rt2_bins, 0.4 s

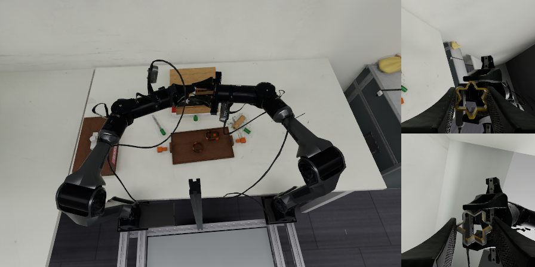R 306 22 383, 22 97 -12, -95 19 -24, 39. L 308 41 386, 42 -90 -13, -28 -26 92, 36. Camera -171 18 954, 49 -1 -87, -5 -100 -1

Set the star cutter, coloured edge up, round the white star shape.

0 128 128 128 127 129 128 122 128 128 126 128 129 128 186
